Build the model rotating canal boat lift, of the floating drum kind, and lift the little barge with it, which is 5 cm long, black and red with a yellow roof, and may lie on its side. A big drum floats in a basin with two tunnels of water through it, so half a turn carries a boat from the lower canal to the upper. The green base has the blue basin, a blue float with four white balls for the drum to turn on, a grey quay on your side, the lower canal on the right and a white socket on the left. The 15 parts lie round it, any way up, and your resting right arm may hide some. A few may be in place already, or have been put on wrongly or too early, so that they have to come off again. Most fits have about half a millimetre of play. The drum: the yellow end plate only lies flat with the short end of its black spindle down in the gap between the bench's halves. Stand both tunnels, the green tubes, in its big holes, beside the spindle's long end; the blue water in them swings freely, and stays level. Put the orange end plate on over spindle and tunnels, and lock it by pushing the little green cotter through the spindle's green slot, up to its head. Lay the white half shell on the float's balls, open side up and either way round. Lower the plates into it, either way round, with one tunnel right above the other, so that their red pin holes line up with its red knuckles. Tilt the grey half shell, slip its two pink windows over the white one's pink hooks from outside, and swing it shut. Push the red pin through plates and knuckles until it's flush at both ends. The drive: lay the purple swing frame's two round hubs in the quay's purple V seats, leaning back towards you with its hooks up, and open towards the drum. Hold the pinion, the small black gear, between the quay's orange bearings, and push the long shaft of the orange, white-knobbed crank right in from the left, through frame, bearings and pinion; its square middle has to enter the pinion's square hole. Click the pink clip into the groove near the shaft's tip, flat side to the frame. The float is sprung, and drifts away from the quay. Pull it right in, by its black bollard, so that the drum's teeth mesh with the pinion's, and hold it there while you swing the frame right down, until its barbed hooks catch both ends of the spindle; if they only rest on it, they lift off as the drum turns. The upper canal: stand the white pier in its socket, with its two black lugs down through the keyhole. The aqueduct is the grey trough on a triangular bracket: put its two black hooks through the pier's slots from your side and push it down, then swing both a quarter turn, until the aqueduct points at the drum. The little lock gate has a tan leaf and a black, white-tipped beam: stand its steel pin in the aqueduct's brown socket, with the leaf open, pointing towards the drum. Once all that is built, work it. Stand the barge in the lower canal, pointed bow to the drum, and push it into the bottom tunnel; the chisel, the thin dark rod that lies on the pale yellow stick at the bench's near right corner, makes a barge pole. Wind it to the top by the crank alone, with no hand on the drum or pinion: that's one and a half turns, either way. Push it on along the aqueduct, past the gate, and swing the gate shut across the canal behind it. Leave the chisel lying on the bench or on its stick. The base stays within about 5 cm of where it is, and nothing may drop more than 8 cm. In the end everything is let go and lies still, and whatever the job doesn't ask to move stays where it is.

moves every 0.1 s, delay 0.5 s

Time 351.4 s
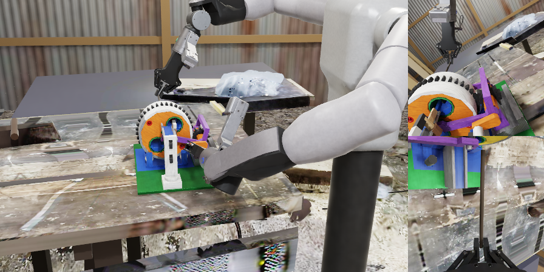C521 R464598595451585479416448484005e561530655 L493612529471521593585550515016e567556429

L508494500
L508495501
L508496501
L508497500
L508498500
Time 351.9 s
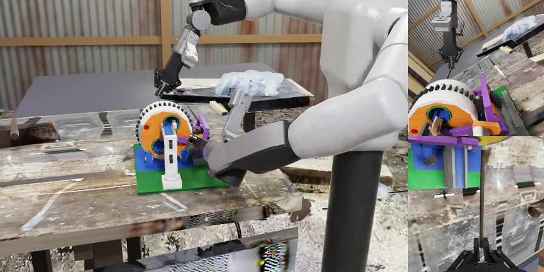C521 R464598595451585479416448484005e561530655 L495608529471521593585550515016e569554427

L507499500
L507500501e507504497
L507500501e507504497
L508500501
L508501501
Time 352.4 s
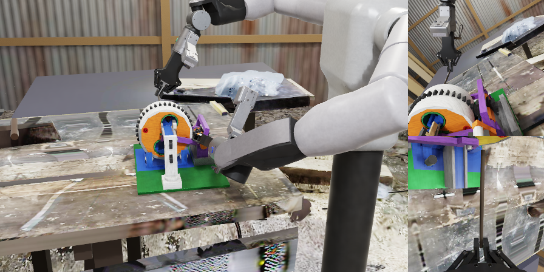C521 R464598595451585479416448484005e561530655 L498607529471521593585550515016e571553426

L507501501
L507502501
L508502501
L509503501
L509503501
